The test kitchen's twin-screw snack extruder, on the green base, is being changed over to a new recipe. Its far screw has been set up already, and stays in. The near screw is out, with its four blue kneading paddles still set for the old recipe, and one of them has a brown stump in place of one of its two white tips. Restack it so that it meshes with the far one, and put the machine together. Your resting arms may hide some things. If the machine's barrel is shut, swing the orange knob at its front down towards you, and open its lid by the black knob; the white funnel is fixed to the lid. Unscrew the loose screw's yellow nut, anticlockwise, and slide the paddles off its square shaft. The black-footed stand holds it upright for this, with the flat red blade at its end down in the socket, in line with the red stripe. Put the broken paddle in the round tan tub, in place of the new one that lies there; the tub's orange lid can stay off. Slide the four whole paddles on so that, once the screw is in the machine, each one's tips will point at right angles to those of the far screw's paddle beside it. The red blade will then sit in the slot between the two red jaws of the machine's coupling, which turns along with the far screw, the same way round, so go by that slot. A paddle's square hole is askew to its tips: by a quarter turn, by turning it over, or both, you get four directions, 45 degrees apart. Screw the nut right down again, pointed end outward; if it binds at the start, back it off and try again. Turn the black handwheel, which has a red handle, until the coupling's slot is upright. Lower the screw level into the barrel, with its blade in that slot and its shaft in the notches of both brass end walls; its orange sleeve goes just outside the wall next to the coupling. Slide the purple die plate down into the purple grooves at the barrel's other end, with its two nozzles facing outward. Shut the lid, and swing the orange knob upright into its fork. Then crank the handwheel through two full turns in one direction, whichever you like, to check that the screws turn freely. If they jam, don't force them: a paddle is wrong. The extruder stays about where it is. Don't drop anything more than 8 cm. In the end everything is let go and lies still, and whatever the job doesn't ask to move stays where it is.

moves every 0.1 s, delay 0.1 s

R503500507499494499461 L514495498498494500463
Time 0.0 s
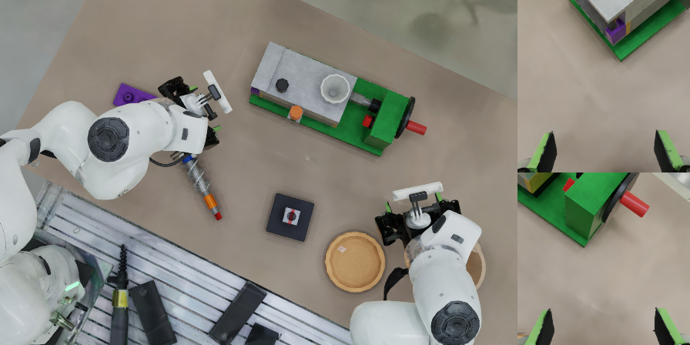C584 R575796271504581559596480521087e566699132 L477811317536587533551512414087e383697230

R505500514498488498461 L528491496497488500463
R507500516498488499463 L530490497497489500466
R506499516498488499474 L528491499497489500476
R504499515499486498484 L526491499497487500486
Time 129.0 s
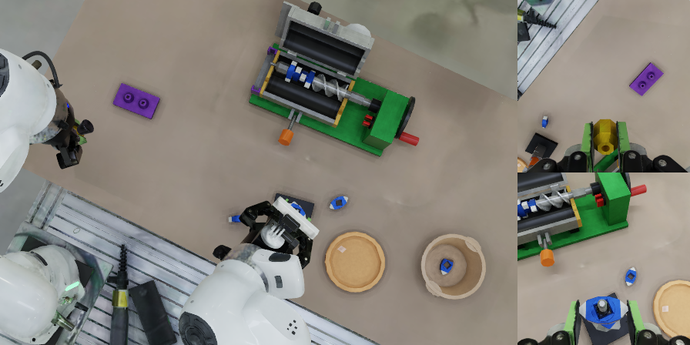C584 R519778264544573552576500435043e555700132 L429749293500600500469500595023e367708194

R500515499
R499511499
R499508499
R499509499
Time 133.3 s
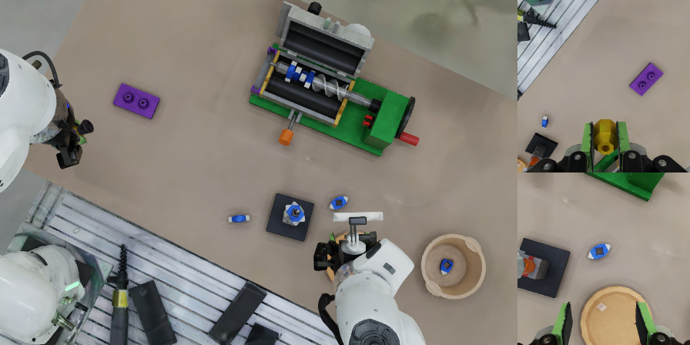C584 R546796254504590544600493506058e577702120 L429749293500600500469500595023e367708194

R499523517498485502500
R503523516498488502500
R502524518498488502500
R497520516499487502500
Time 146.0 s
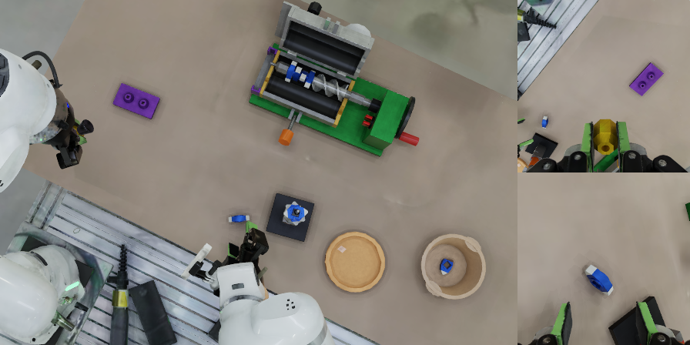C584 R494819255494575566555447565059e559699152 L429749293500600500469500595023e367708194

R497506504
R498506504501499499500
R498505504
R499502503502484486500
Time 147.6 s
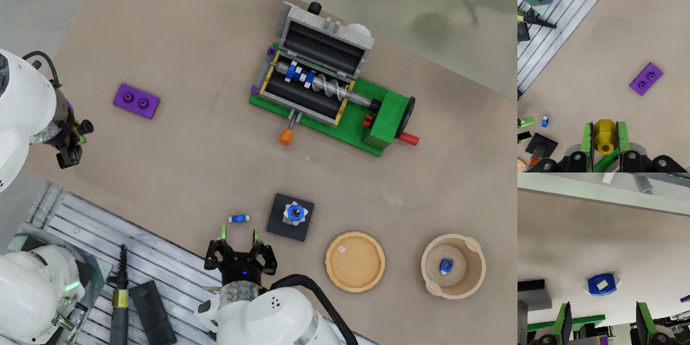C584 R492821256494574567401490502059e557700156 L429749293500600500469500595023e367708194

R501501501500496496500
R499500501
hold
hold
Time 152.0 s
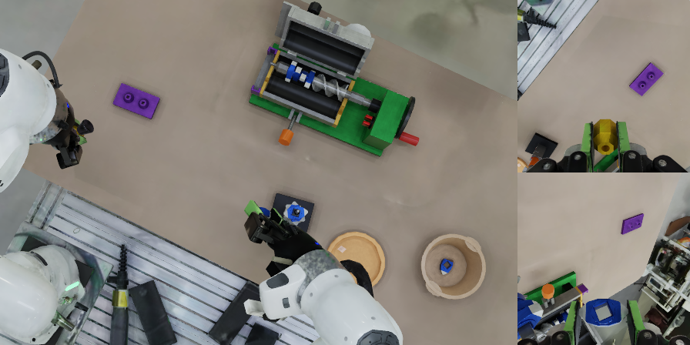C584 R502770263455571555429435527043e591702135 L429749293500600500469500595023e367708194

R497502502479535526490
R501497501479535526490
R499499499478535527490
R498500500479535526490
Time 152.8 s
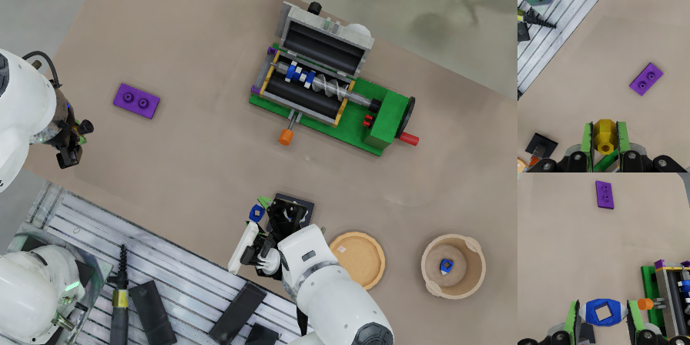C584 R501770263456571555549467581043e582700130 L429749293500600500469500595023e367708194

R530476500490506515490
R534478499493500512490e525507485
R521491497495500507490e513505490
R509502501497501503490
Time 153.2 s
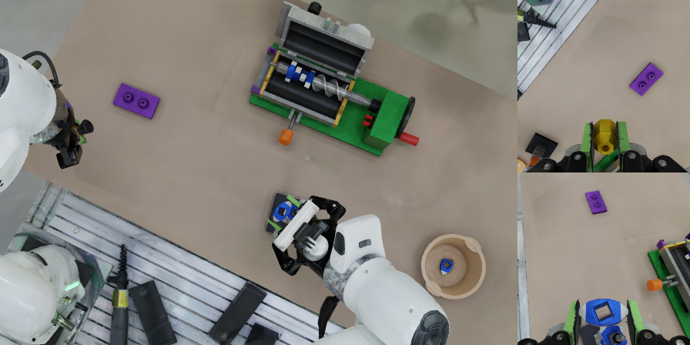C584 R512763263447568551563491577043e588702125 L429749293500600500469500595023e367708194

R509501502498501502490
R510497500499500503490
R507498498499500503490
R506499499498500503490
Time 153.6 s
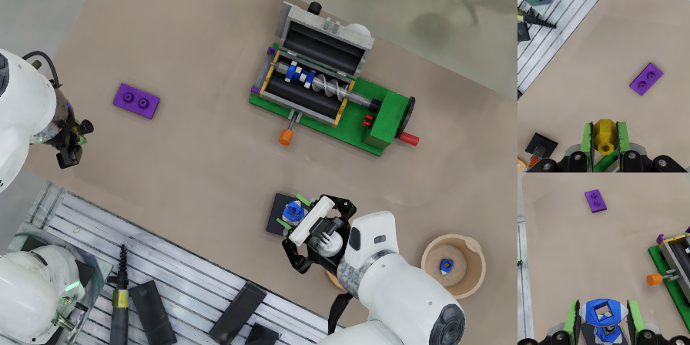C584 R516763264445568549564496577043e589703125 L429749293500600500469500595023e367708194

R506500500
R507498500499500502490
R505498500
R502499499
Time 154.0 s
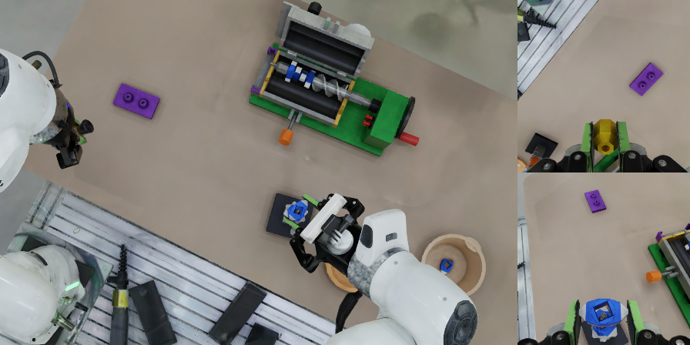C584 R519763264444567549565499576043e591703124 L429749293500600500469500595023e367708194

hold
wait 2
R500501499497499498490
R500502499494499496490
R500505501495499496490
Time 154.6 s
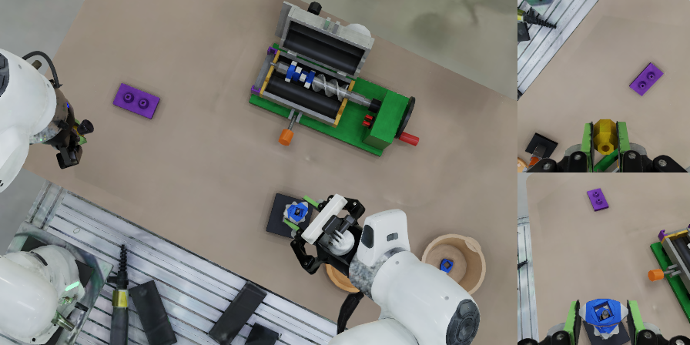C584 R519763263444569546564500577043e591703124 L429749293500600500469500595023e367708194

R500508503498500497490
R500513501
R500514501
R500516501
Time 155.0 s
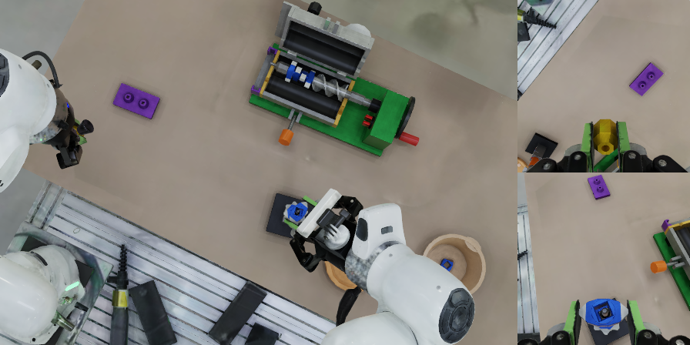C584 R519767263446572543563501577043e589702126 L429749293500600500469500595023e367708194

R500517502
R500511502
R499510501
R500514500
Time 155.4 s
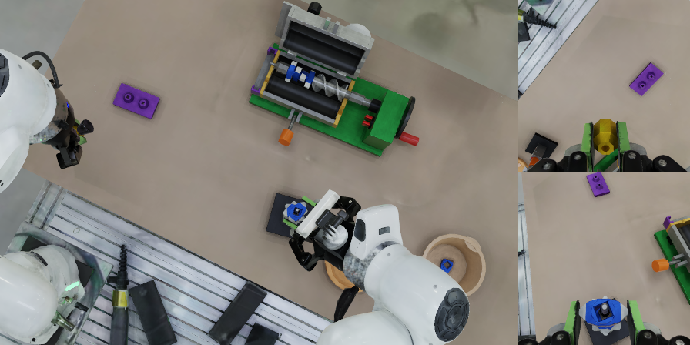C584 R518771264446571544563500577043e589702128 L429749293500600500469500595023e367708194

R501517500
R501520498
R501523497498499498490
R502526497497499498490
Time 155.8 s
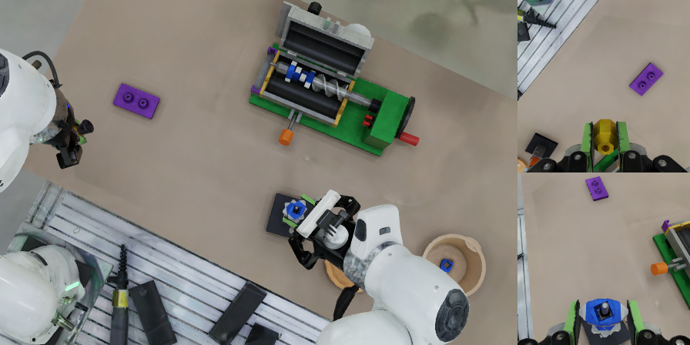C584 R518771264445570546564500577043e589702128 L429749293500600500469500595023e367708194

R502528496497500497490
R503529495496500497490
R502529494496500497490
R503528494496499497490
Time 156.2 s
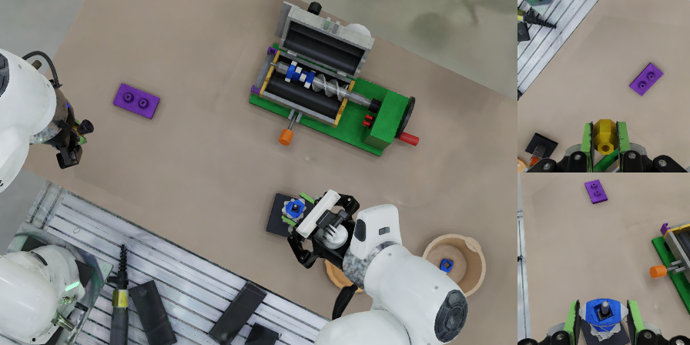C584 R518771265444569547564500577043e590702129 L429749293500600500469500595023e367708194

R503528494496499496490
R503528494495500496490
R503528494495500496490
R504528494496499496490
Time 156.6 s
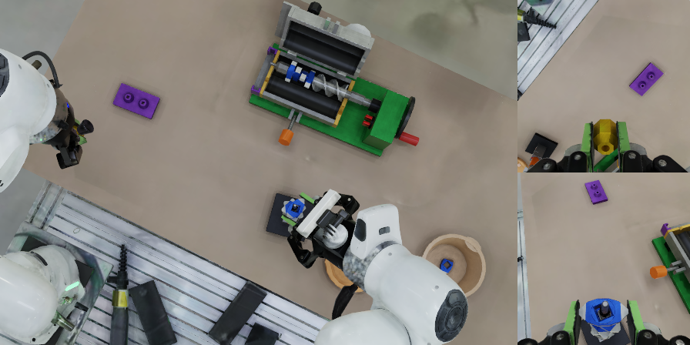C584 R518771265444569547564500577043e590702129 L429749293500600500469500595023e367708194

R504528493496499497490
R504528493495499497490
R504528493495499497490
R504528493496499496490
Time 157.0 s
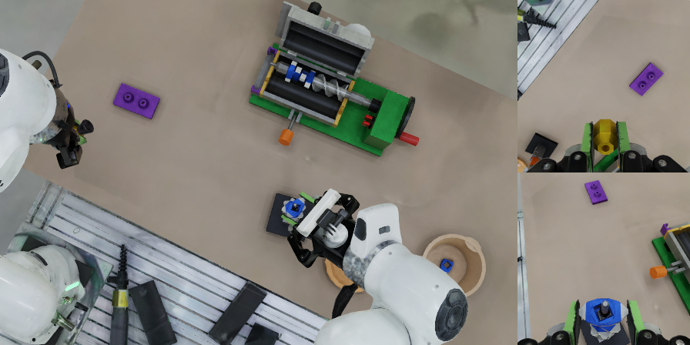C584 R518771265444569546564500577043e590702129 L429749293500600500469500595023e367708194

R503528493496500496490
R503528493496500496490
R504528493496500496490
R500500500500500500490
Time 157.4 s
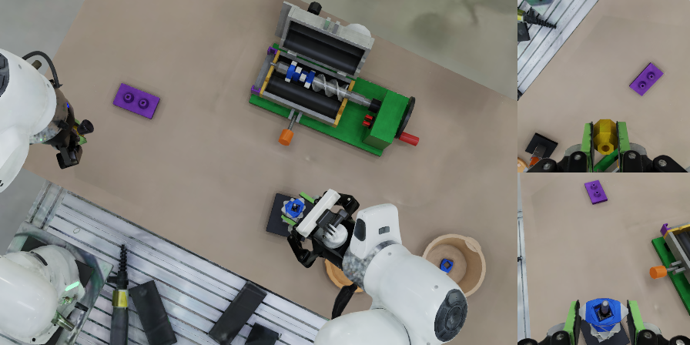C584 R518771265444569547564499577043e590702129 L429749293500600500469500595023e367708194

hold
R500495500
R500495500
R500496500
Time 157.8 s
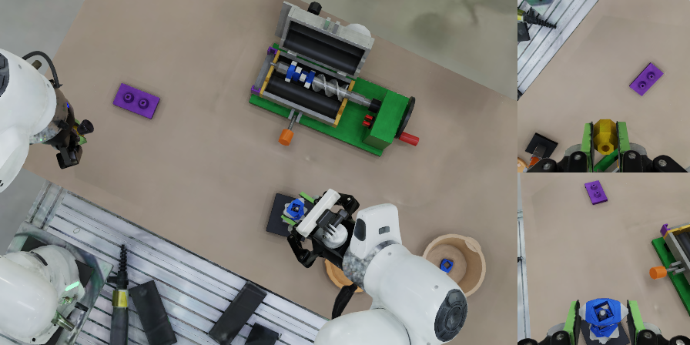C584 R517770265444569547564499577043e590702129 L429749293500600500469500595023e367708194

hold
hold
R502492498499500499490
R502484497498500498490
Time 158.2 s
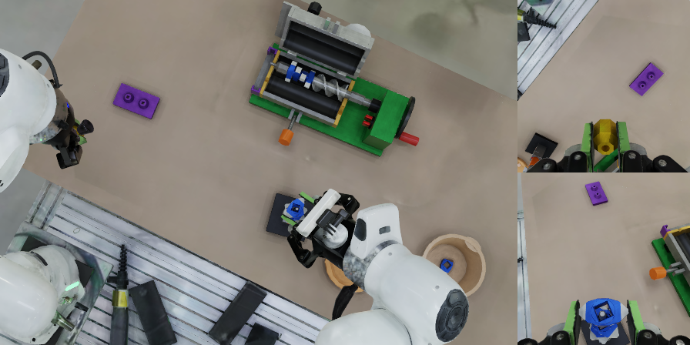C584 R518770265444569546564499577043e590702128 L429749293500600500469500595023e367708194

R503478495497500497490
R503479495496499497490
R501489497
R500496500
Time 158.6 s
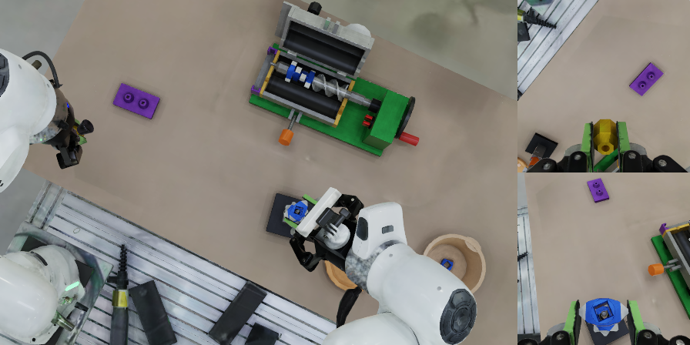C584 R518762264446573543563500578043e588702125 L429749293500600500469500595023e367708194

R500502500
hold
hold
hold
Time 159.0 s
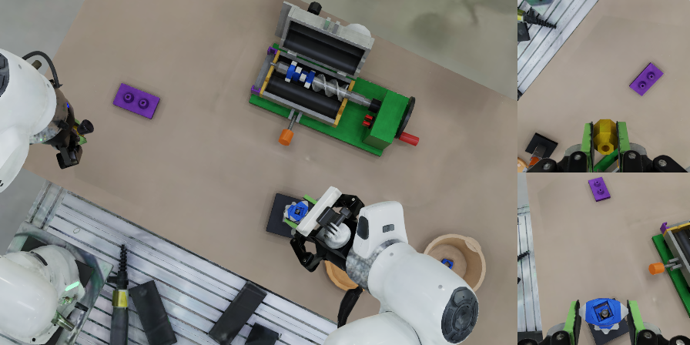C584 R519762263447573543563501578043e588702125 L429749293500600500469500595023e367708194

R499504501502500501490
R499509501503500502490
R499515500503500502490
R500515500
R500515500502499501490
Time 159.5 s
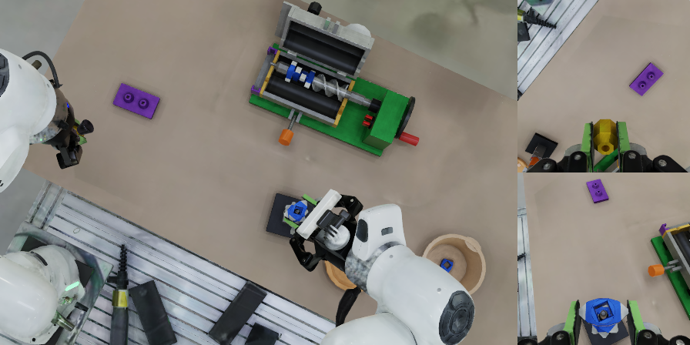C584 R518766264446571545563499577043e589702126 L429749293500600500469500595023e367708194

R500517500
R500513501
R499510501
R499508501
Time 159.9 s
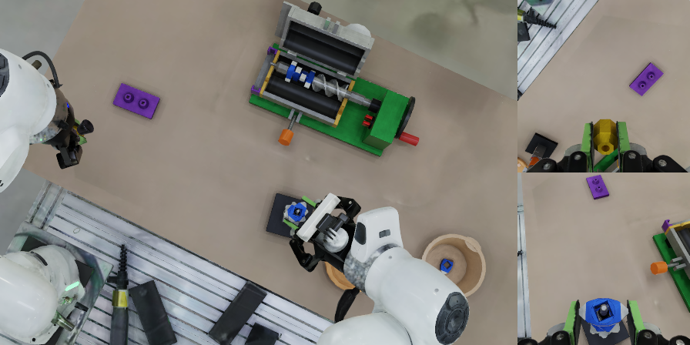C584 R518772264445570546563498578043e590702128 L429749293500600500469500595023e367708194

R500511500
R500510501
R500505501
R500505501
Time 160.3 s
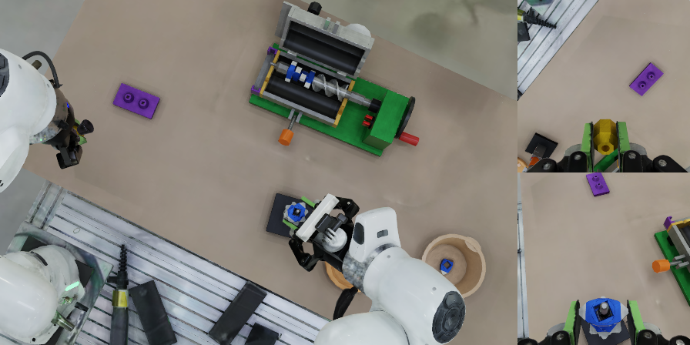C584 R518775264445570546563498578043e590702129 L429749293500600500469500595023e367708194

R500506500
R500508500
R500507501
R499504501
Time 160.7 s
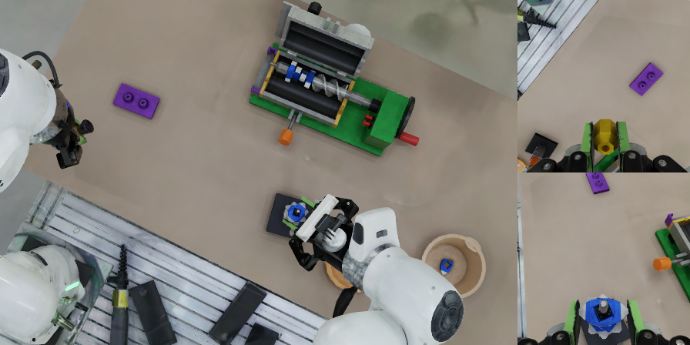C584 R519777264445570546563498578043e590702130 L429749293500600500469500595023e367708194

hold
hold
hold
hold
R500500500500500500515
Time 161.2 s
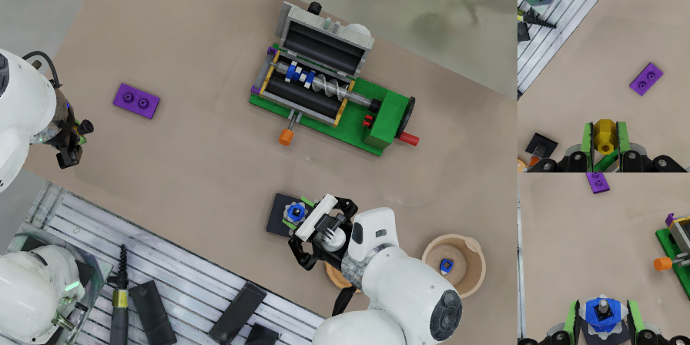C584 R518778264445570546563498578043e590702131 L429749293500600500469500595023e367708194

R500500500500500500515
R500500500500500500515
R500499500500500500509
R506492495 L514502495500505500490
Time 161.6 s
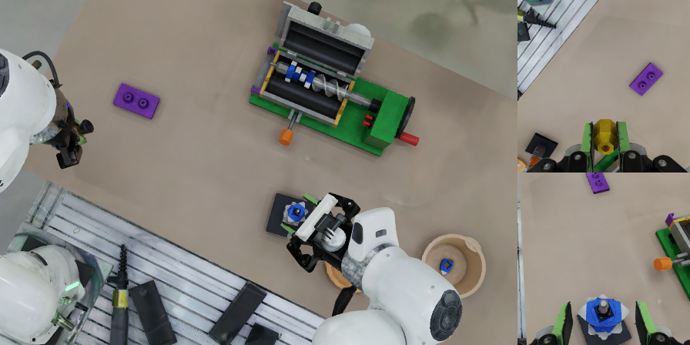C584 R518778264445570546563498578058e590702130 L429749293500600500469500595023e367708195

R511485491 L528504490500510500490
R515480486 L538506488500513500490
R510488489 L524504494500508500490
R506483495500498501488 L522502495500508500490
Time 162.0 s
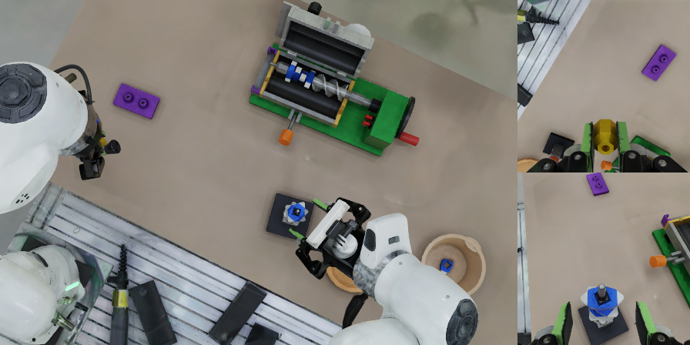C584 R522772261444569546562498578058e592704124 L439751289500600500482500598023e367707197

R504474499501496503488 L527502492500511499490
R507463498501494505491 L537504488500512500490
R506476496501495504500 L524504494500508500490
R504479498501495504500 L523502495500508500490
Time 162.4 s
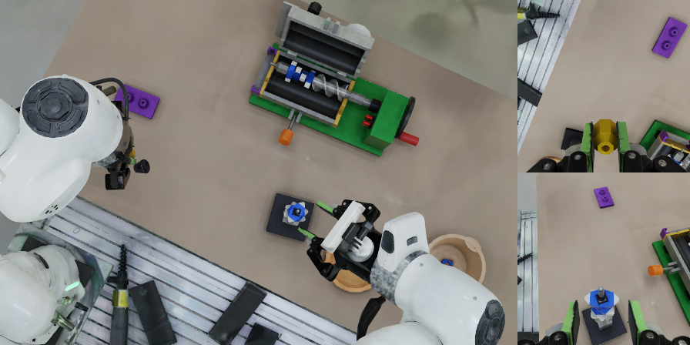C584 R525762260439566544558500581046e596706121 L451753285500600500496500600023e368705201

R502474500502493505500 L527502492500511499490
R505462500503491508500 L537505488500512500490
R505474499502494506500 L525504493500508500490
R503487499502495506500 L523502495500508500490
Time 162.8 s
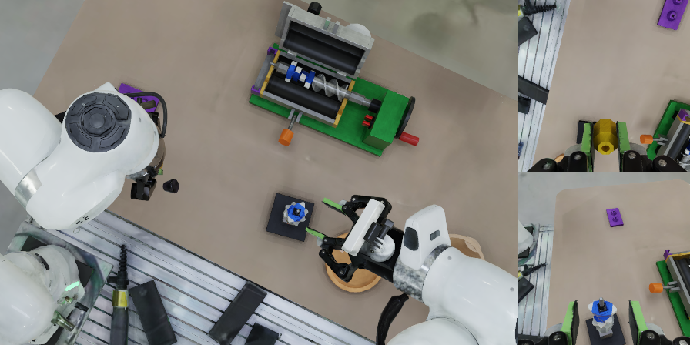C584 R526750260430559540551501586047e601708121 L462754281500600500511500599023e370703205

R501492499503493507500 L527502492500511500490
R505487500504491510500 L537505488500513500490
R505490499502494507500 L525504493500508500490
R503505499502495506500 L522501495500508500490
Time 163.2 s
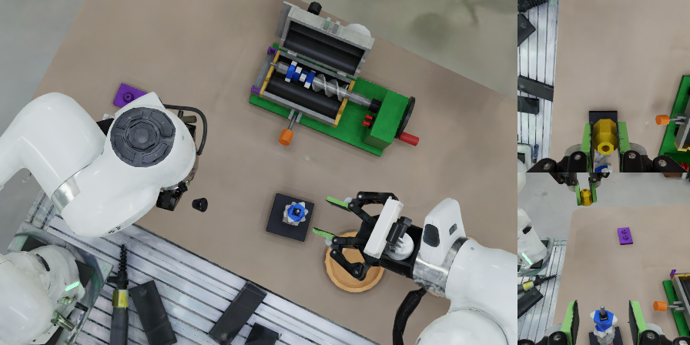C584 R528746261421550536542502591047e607710123 L473756278500600500526500597023e374701210

R501518499503494507500 L526501491500510500490
R504525499504492511500 L537505488500512500490
R504514499503495508500 L526505494500508500490
R502518499503496506500 L522502496500508500490
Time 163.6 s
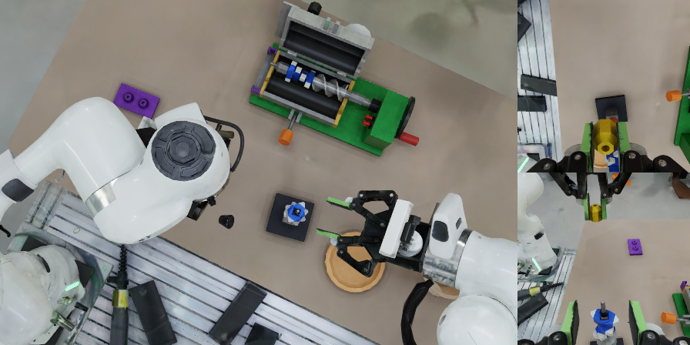C584 R529753261413540530534503594047e614714128 L485758274500600500539500592023e379699216

R501527499503497505500 L526501492500511500490
R501538500503496508500 L537504488500513501490
R501523500502497506500 L526504494500508501490
R501520500502498505500 L523502496501508500490
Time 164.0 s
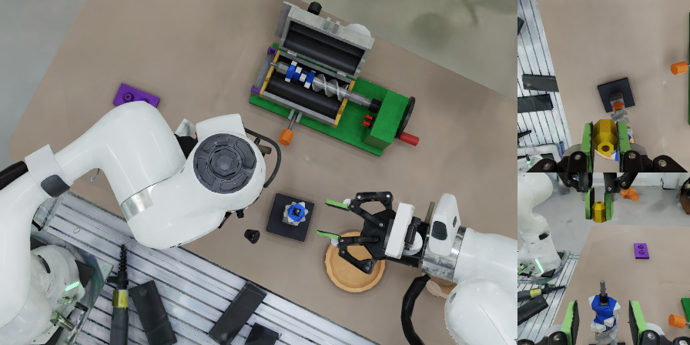C584 R529764260409531527529502596047e621718133 L496759270500600499553501585023e385698222

R502527499502498504500 L526501493501510499490
R501536499502497506500 L534504488501512500490
R500523500502498505500 L526505494500508501490
R500516501502499504500 L519502498500507500490
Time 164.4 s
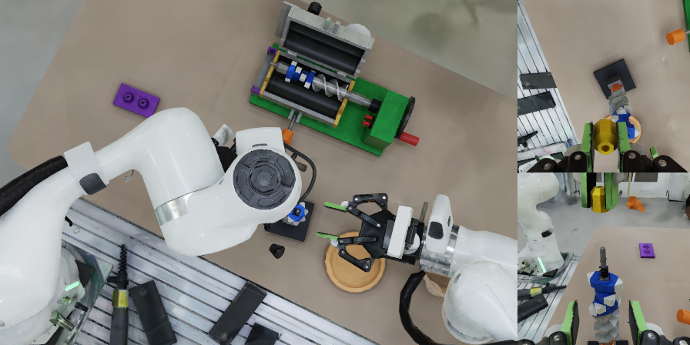C584 R530776260406525525526502596047e626723138 L507761266500600500564500577023e392698227

R501516499502499503500 L516500496500507500490
R501518499501499503500 L517501493500506500490
R500512500501499503500 L515502496500504501490
R499509500 L511501499500504500490
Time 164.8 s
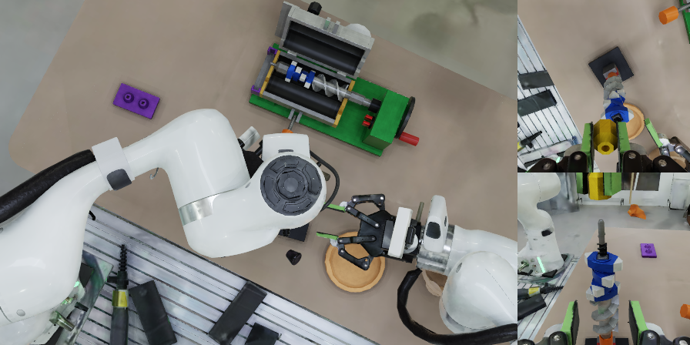C584 R530783260405521524525501597047e630727142 L513761264500600500571500571023e397699231

R500508500501499502500 L508500498501504500490
R501507500 L507501498
R500505500 L508501498500502500490
R500505500500499501500 L509501498500503500490
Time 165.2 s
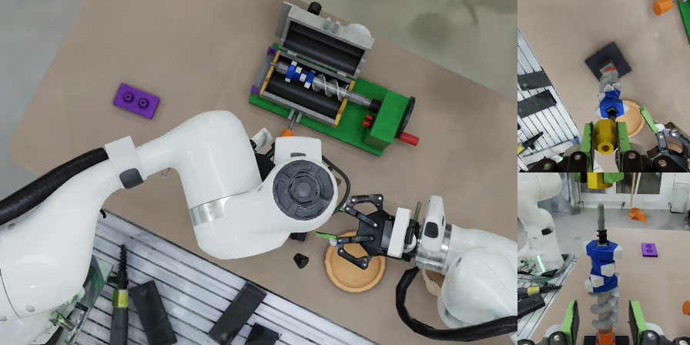C584 R530786260405519524524500597047e632729144 L516762263500600500574500567023e400699233

R499506499 L508501499500503500490
R500505500501500502500 L505500499
L502499500500524500490
L501499501501547500490
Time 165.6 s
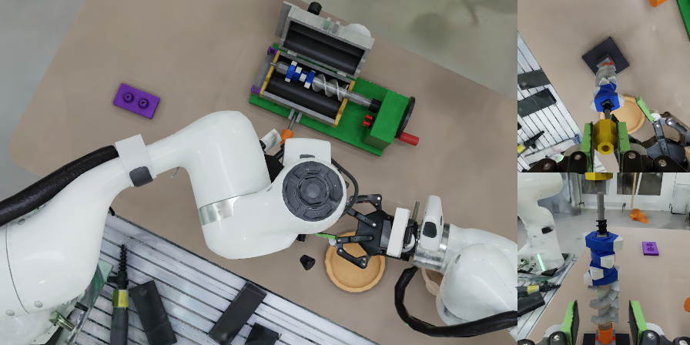C584 R530789261404518524524500597047e633730145 L519762263500600500580500560023e402700235

L500499501500552501490
L500500502500532501490
L500500501500533500490
L500500501500548500490
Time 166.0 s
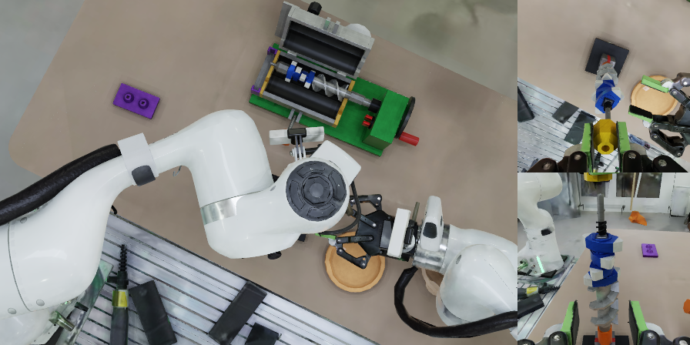C584 R530788261404517524524500597047e633731145 L519762263500600500600500503023e402700235

L500500501500552500490
L499500502500533500490
L500500501500534500490
L500499500500548500490
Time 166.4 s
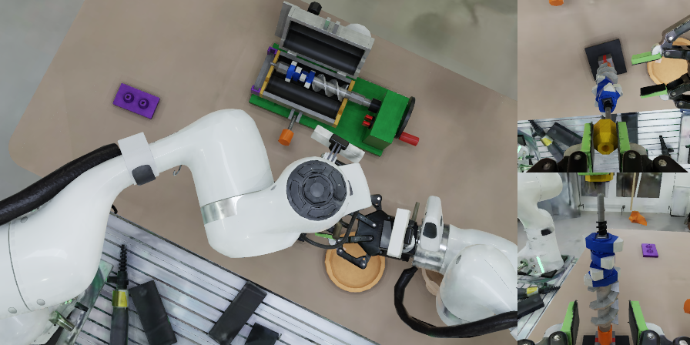C584 R530788261404517524524500597047e633731145 L519762263500600500583500445023e402700235

L500499501500552500490
L500500502500532500490
L500500502500533500490
L500500500500524500490
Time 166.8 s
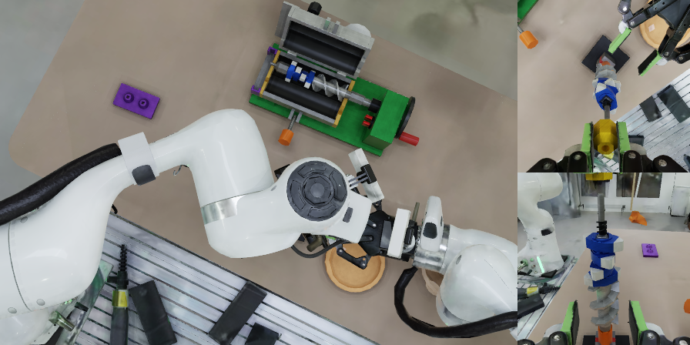C584 R530788260404517524524500597047e633731145 L519762263500600500536500407023e402700235

L500500501500508500490
hold
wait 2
L502502500501499501490
L504504500
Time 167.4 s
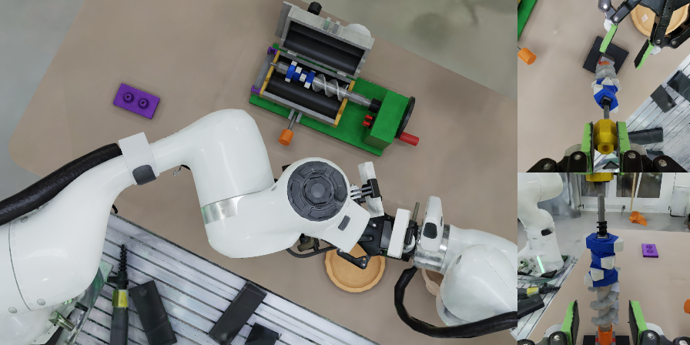C584 R530788260404517524524500597047e633731145 L519762263500600500523500403023e403700235

L505507500
L503508501
L501511501
L500513500
